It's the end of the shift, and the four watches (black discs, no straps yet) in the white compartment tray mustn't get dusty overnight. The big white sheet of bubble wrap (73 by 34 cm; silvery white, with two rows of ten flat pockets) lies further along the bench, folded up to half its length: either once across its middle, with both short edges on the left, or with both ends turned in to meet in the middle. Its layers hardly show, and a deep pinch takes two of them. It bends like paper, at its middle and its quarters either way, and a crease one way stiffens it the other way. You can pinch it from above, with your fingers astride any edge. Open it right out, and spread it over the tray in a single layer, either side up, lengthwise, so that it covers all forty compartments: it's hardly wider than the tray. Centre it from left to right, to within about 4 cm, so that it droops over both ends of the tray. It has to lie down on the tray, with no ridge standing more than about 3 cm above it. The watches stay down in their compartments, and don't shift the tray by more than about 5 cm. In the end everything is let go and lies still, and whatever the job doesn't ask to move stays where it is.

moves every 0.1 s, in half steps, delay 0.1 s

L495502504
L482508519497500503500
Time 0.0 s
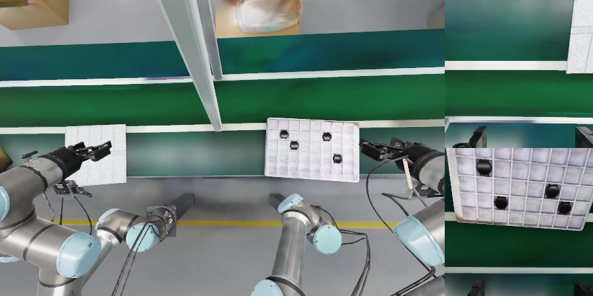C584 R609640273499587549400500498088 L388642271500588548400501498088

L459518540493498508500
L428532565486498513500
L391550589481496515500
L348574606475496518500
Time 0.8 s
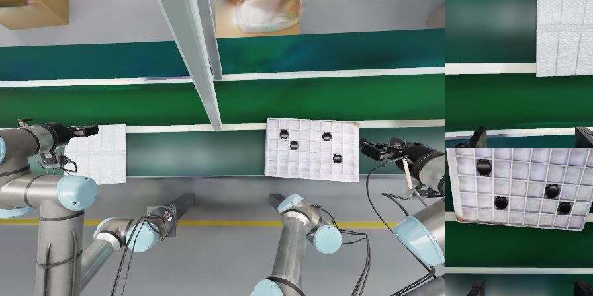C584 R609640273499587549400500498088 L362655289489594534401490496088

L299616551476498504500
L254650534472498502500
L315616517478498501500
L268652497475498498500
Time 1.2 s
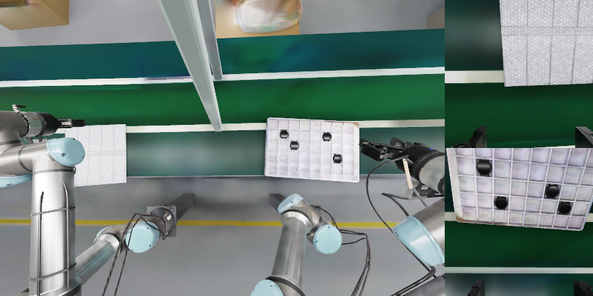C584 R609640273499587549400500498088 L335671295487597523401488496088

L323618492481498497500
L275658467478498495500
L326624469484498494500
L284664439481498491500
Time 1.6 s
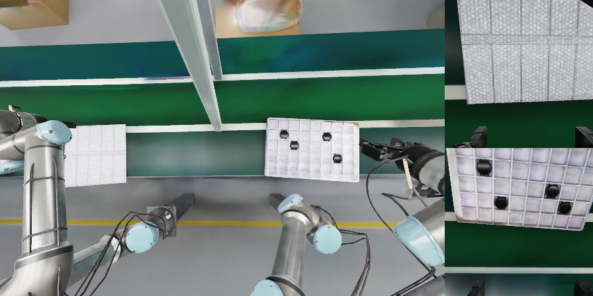C584 R609640273499587549400500498088 L311687293488598514401488496088

L336628447486498493500
L302664416484498489500
L351626431488498492500
L327656402486498489500
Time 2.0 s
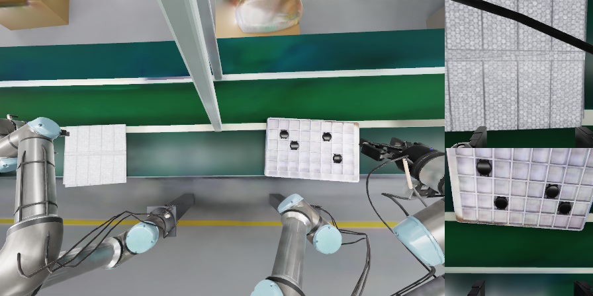C584 R609640273499587549400500498088 L289704286491599507400492496088

L321674379487498486500
L357642397491498489500
L362646387492498488500
L384630394493498490500
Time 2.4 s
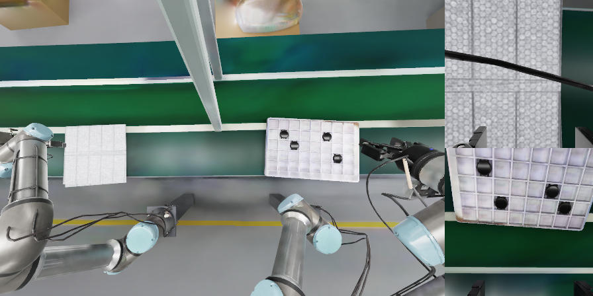C584 R609640273499587549400500498088 L270722274496600502400496495088

L407608410494500492500
L436576436497500493500
L462548460
L479526479
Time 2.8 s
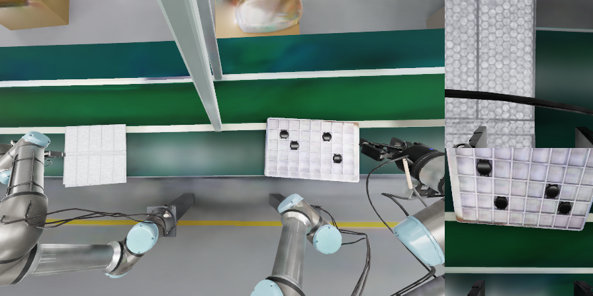C584 R609640273499587549400500498088 L260734264500600500400500495088

L491512491
L496506495
hold
hold
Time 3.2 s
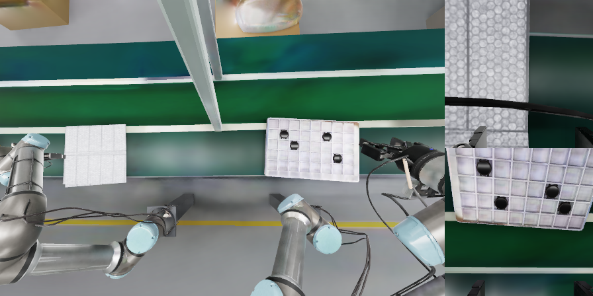C584 R609640273499587549400500498088 L259736262500600500400500495088

hold
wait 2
L501500502500500500460
L502500504500500500460
L501502506500500500460
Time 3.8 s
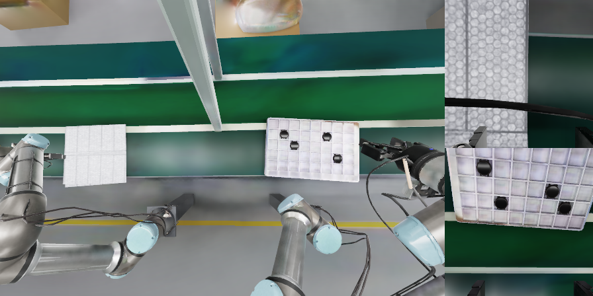C584 R609640273499587549400500498088 L258736262501600500400501495088

L501502508
L503504507500500500460
L504504509500500500471
L503504507500500500484
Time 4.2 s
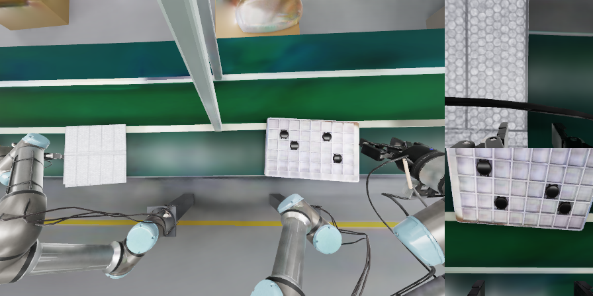C584 R609640273499587549400500498088 L259736263500600500400500495047

L503504507500500500485
L503504507500500500493
L503504507
L503504507
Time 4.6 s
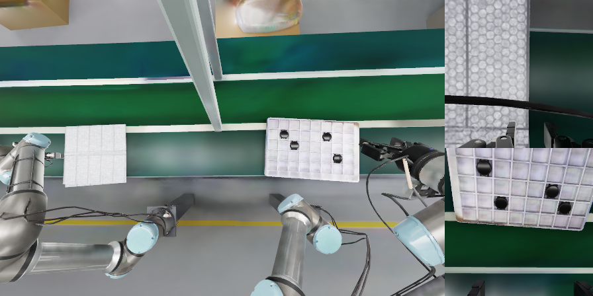C584 R609640273499587549400500498088 L259737264500600500400500495032

L503504507
L503504507
L502504505
L502504505
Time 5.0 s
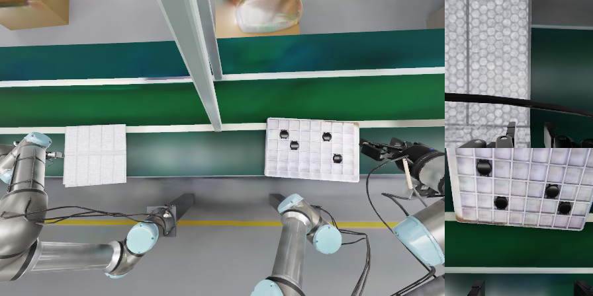C584 R609640273499587549400500498088 L259737265500600500400500495032

L502504505
L502504505
L502504505
L502506505
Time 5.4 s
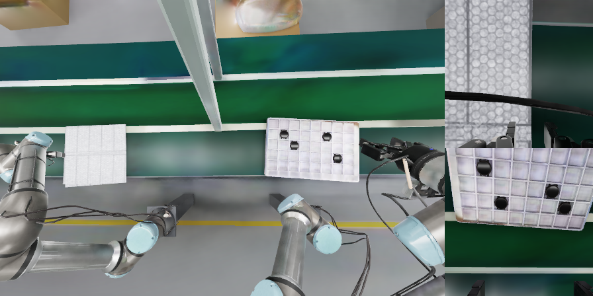C584 R609640273499587549400500498088 L259738265500600500400500495032

L502506505
L502504505
L502504505
L502504504500502500500
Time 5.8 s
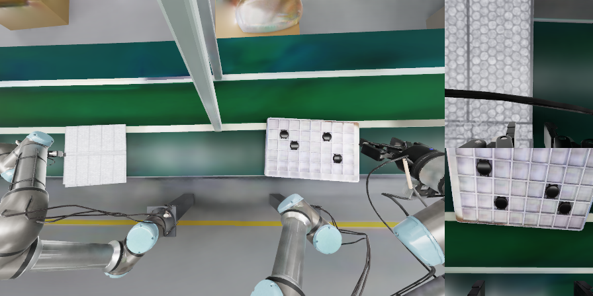C584 R609640273499587549400500498088 L260739266500600500400500495032

L502504504
L502504504
L502506504
L502506504
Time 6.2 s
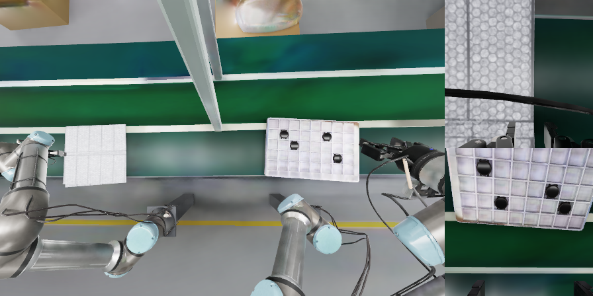C584 R609640273499587549400500498088 L260739267500600500400500496032

L501506502
L501506502
L500506500
L500506500
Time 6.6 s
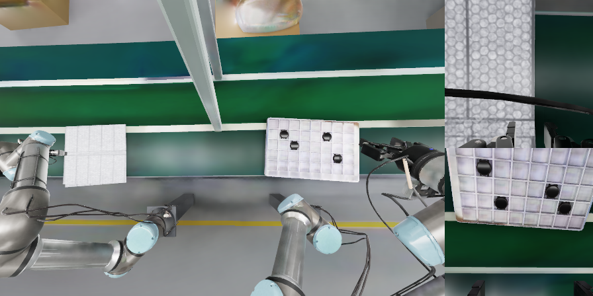C584 R609640273499587549400500498088 L260740268500600500400500496032

L500506500
L502506499
L502506499
L502506499
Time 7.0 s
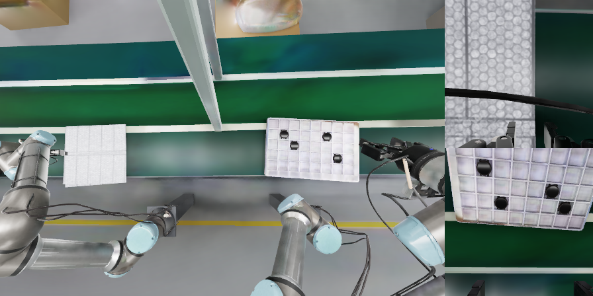C584 R609640273499587549400500498088 L260741268500600500400500496032

L501508497
L501508497
L501508497
L501508497
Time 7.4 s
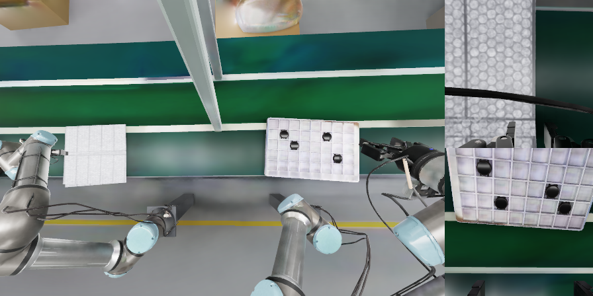C584 R609640273499587549400500498088 L260742268500600500400500496032

L501508497
L500508496
L500508496
L500508496
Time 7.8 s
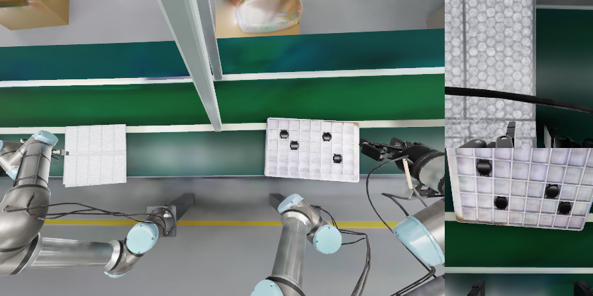C584 R609640273499587549400500498088 L260742268500600500400500496032

L500508496
L500508496
L500500500
hold
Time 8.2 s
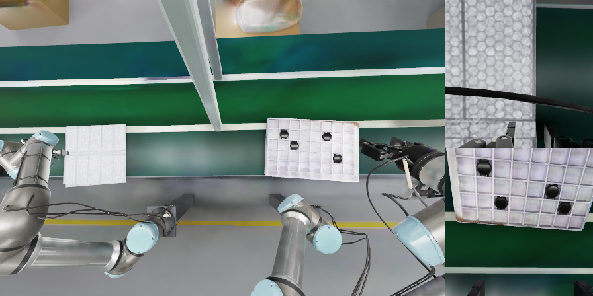C584 R609640273499587549400500498088 L260743268500600500400500496032

hold
L501496497
L501494497
L502494495
L502492495
L500490496
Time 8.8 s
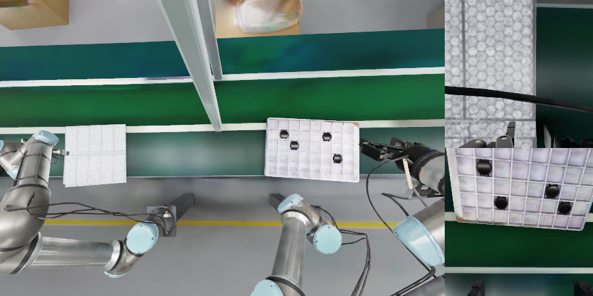C584 R609640273499587549400500498088 L260743268500600500400500496032

L500492496
L500492496
L498494496
L498494496
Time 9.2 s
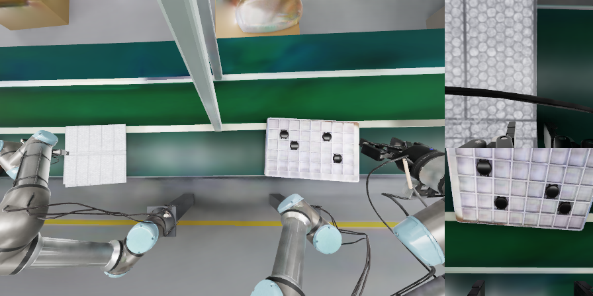C584 R609640273499587549400500498088 L260742268501600500400501496032

L498494496
L498494496
L498496496
hold
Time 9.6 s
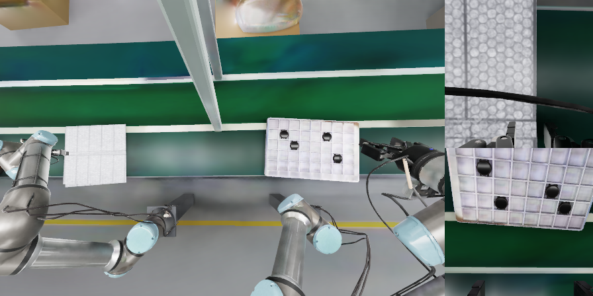C584 R609640273499587549400500498088 L260742268500600500400500496032

L499498498
hold
L502500499
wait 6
L501500502500500500468
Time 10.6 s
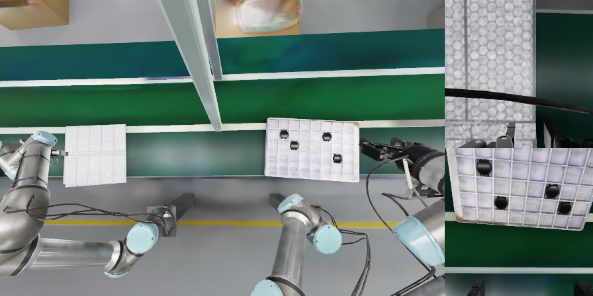C584 R609640273499587549400500498088 L260742267500600500400500496032

L499498503500500500468
L499498503500500500468
hold
L498500501500500500480
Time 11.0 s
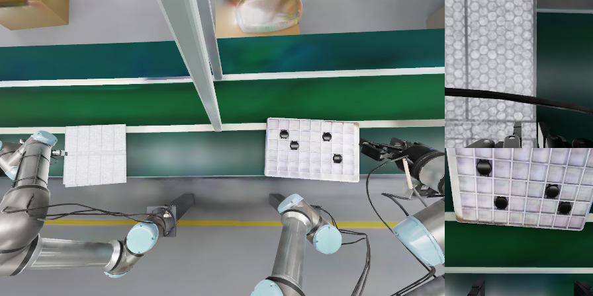C584 R609640273499587549400500498088 L260741268500600500400501496009

L498500501500500500492
L500500500500500500492
L500502500500500500492
hold
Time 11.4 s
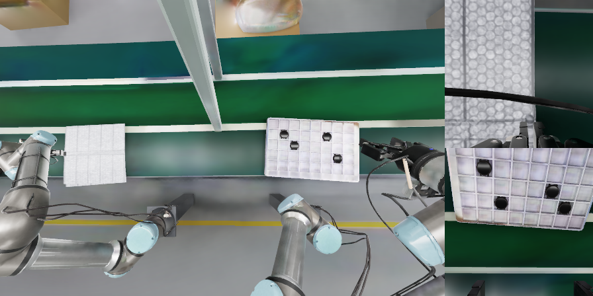C584 R609640273499587549400500498088 L260741268500600500400500496009

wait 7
L502472499
L504446498
L511402500
L516364502
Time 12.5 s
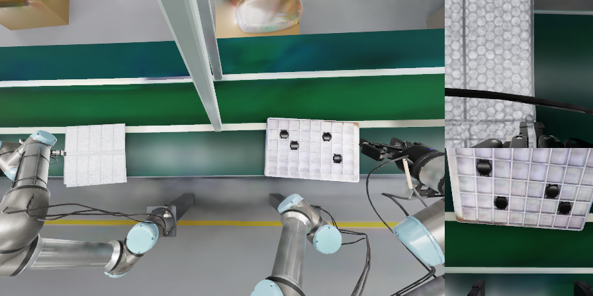C584 R609640273499587549400500498088 L261739267501600500400501496009

L530340504
L543328503
L537364503
L550366504
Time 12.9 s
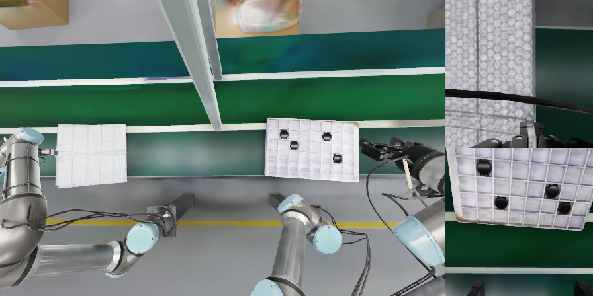C584 R609640273499587549400500498088 L265721268501600500400501496009

L561366503
L583362504
L598358504
L621366505
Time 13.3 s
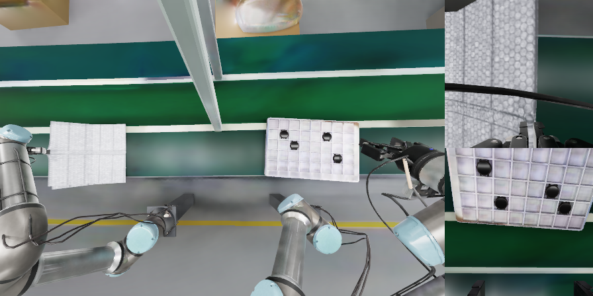C584 R609640273499587549400500498088 L272705268501600500400501496009

L635376503
L608410502
L613416502
L620418503
